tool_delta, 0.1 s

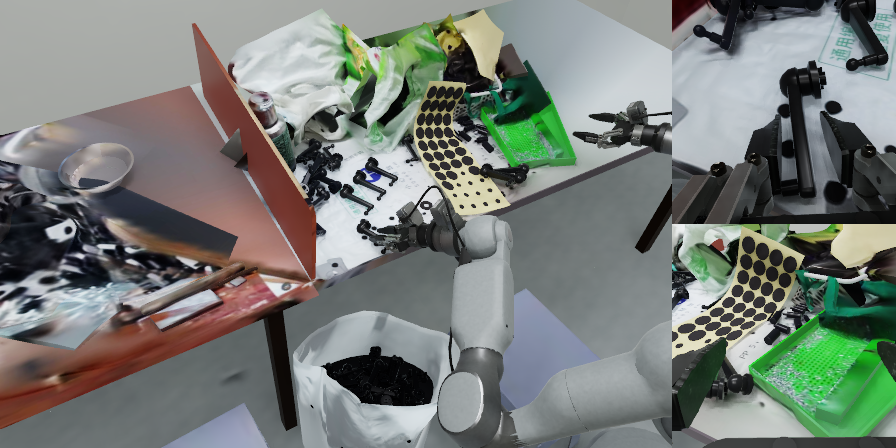R 604 815 1120, -75 25 61, 64 3 77, 100. L 92 955 878, -66 55 51, 61 0 79, 27. Camera 972, 0 72 69, 100 0 0

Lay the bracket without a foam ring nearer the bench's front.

L500500500500500500506
